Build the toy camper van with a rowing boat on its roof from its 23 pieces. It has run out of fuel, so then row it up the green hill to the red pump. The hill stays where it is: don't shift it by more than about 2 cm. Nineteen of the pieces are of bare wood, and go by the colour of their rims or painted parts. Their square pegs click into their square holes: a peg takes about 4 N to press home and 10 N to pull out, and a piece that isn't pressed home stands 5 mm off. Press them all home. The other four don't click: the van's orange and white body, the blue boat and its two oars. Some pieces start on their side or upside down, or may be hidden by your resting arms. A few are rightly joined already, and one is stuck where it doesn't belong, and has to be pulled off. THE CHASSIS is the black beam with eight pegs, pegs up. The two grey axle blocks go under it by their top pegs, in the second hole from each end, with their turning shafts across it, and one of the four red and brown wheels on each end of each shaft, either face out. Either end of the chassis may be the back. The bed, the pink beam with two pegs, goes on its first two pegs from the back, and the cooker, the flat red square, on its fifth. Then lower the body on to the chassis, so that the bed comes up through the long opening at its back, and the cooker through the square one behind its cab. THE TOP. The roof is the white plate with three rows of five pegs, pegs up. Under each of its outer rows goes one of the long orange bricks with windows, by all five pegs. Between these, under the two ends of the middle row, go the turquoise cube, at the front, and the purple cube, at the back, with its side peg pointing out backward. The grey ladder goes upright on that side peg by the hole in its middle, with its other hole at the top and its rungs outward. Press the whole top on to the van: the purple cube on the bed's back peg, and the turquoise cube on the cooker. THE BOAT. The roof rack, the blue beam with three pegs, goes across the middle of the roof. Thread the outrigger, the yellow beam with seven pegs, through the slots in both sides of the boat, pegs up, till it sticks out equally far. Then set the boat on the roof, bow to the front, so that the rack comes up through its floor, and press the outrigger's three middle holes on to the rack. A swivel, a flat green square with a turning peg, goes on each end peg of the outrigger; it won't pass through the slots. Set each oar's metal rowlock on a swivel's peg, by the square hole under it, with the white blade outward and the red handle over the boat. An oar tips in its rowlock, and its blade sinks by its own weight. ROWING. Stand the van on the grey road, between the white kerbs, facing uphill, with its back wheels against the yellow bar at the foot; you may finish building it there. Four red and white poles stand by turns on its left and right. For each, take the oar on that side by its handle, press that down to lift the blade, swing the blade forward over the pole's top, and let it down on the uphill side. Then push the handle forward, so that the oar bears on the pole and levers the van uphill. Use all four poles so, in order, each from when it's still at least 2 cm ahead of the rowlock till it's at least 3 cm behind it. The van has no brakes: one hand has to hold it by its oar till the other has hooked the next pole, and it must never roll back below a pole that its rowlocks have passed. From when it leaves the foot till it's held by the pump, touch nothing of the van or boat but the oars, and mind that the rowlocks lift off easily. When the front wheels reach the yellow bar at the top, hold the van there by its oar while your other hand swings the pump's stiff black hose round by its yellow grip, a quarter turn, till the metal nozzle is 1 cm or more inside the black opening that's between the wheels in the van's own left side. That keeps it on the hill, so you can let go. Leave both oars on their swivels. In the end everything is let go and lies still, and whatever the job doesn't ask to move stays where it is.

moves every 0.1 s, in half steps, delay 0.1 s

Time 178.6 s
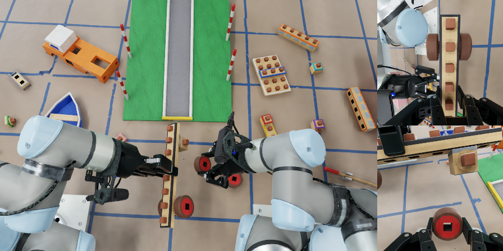C568 R508695299437577508520506598052 L490672287571571497429571503032

R469540504500490510490
R469540504500490510490
R470540506500490510490
R470538506501490509490
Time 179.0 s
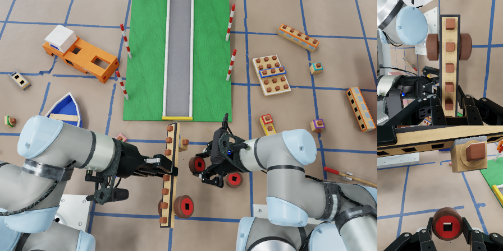C568 R504700300433574506516507598052 L490672287571571497429571503032

R472534505500492507490
R478528503500494507490
R481526504501496504490
R482522505
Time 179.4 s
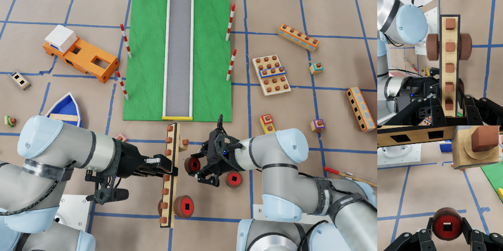C568 R501704300431572504513507599052 L490672287571571497429571503032

R485522506
R485520506
R485520506
R486518505
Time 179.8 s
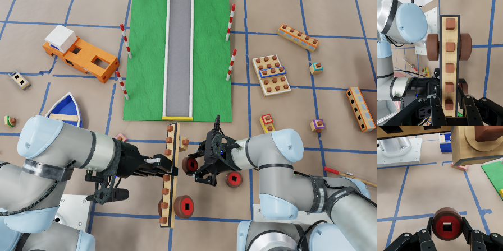C568 R499707301430571504512507599052 L490672287571571497429571503032

R488516504
R488514504498498501490
R490514502
R490512502
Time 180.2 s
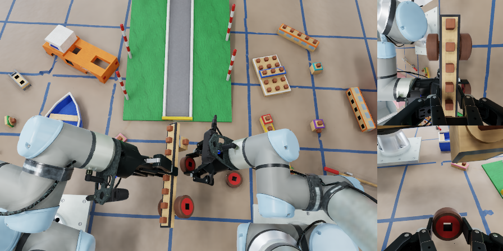C568 R498709302430571503512507599052 L490672287571571497429571503032

R491510504
R493508505
R493508505
R493506505
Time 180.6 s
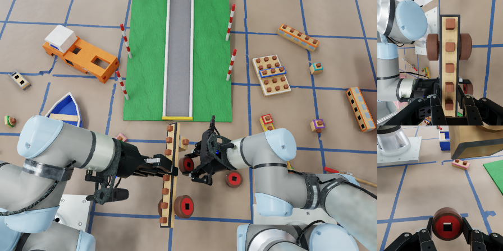C568 R497710302430571502511508599052 L490672287571571497429571503032

R493506505
R495504503
R496504505
R496504505
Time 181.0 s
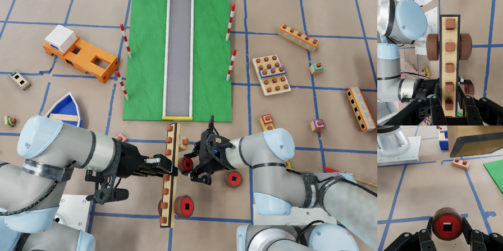C568 R496711303430571502511508599052 L490672287571571497429571503032

R497504507
R497504507
R497504507
R497504507
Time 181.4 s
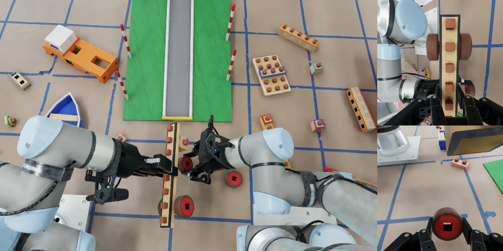C568 R496712303430571502511508599052 L490672287571571497429571503032

R498504508
R499502506
R499502506
hold
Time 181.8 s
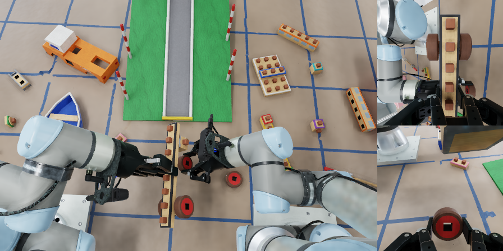C568 R496712304430571502511508599052 L490672287571571497429571503032

hold
hold
hold
hold
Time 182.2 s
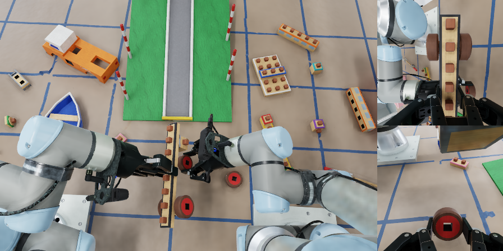C568 R496712304430571502511508599052 L490672287571571497429571503032

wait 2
R493490500
R485480503
R481474504
R476468504
R475464505
R472462505
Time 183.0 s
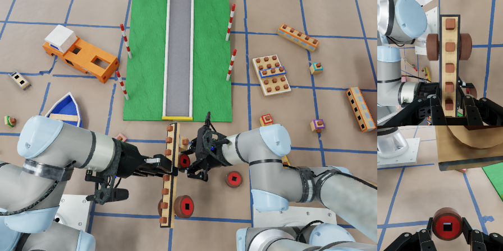C568 R493709305430571502511508599052 L490672287571571497429571503032

R472462505
R478468503
R478468503
R478466503
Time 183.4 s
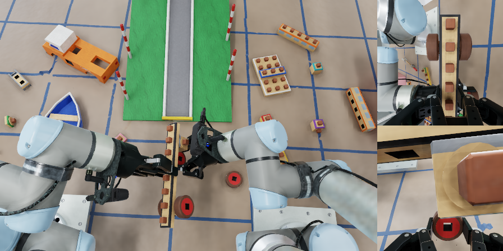C568 R490705305430571502511508599052 L490672287571571497429571503032

R476464504
R475462505
R479468505
R479466505
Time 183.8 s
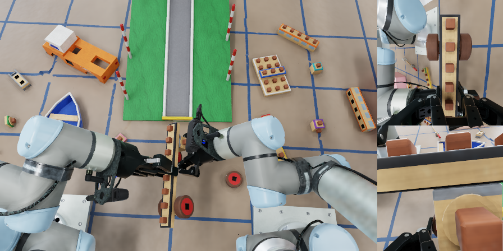C568 R487701306430571502511508599052 L490672287571571497429571503032

R482464505
R480462506
R479460505
R483466504
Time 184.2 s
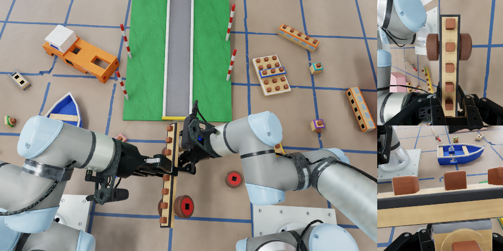C568 R485697307430571502511508599052 L490672287571571497429571503032

R485464503
R490460502
R492456503
R493454505
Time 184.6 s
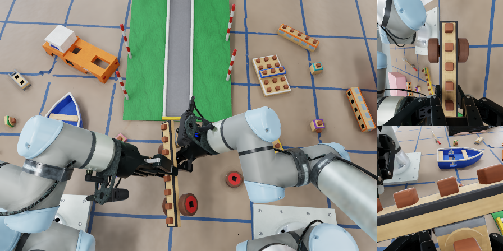C568 R483693307430571502511508599052 L490672287571571497429571503032

R502454503
R511456502
R513466501
R513476501
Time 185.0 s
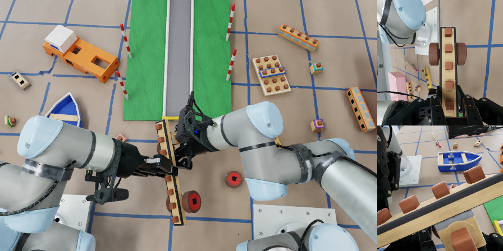C568 R483687307430571502511508599052 L490672287571571497429571503032

R508486502
R506492501
R503496501
hold
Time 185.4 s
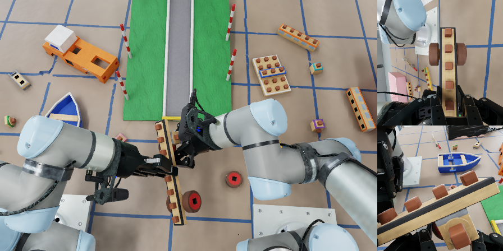C568 R484685308430571502511508599052 L490672287571571497429571503032

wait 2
R504496502
R507494503
R508492502
R510492500
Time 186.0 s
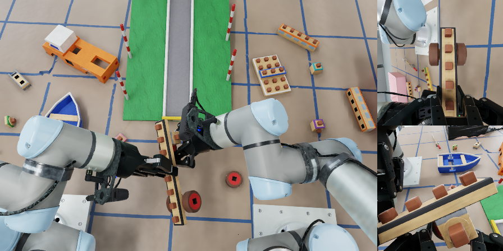C568 R484685308430571502511508599052 L490672287571571497429571503032

R510492500
R510492500
R507492500
R506494501
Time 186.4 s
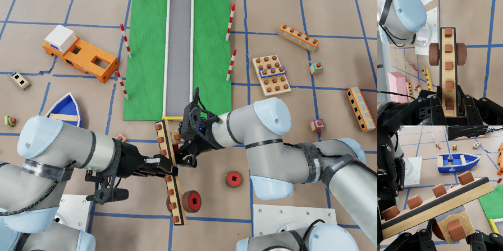C568 R485684308430571502511508599052 L490672287571571497430571503032

R503496501
hold
hold
hold
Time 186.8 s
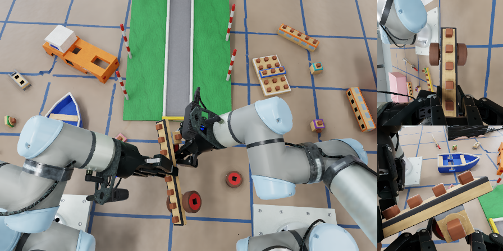C568 R486683308430571502511508599052 L490672287571570497430571503032

R498500501
R497502499
R496502501
R496504501
R494506499
R494506499
R494508499
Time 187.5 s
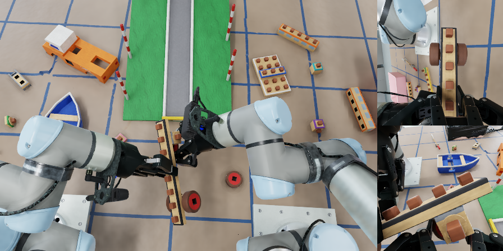C568 R485683308430571503511507599052 L490672287571571497429571503032

R494508499
R496508498
R496510498
R496508498
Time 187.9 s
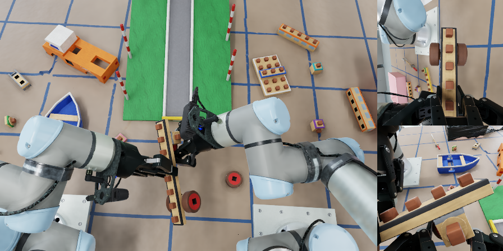C568 R485684308430571503511507599052 L490672287571571497429571503032

R498508497
R498506497
R499506498
R501504497
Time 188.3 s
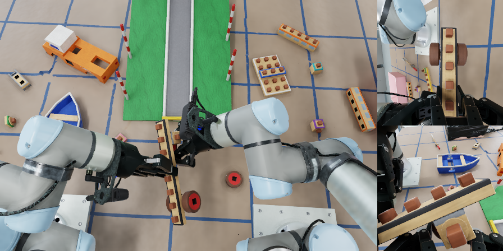C568 R484684308430571503511507599052 L490672287571571497429571503032

R501504497
R501504497
R501504497
R501504497
R501504497
R501504497
R501504497
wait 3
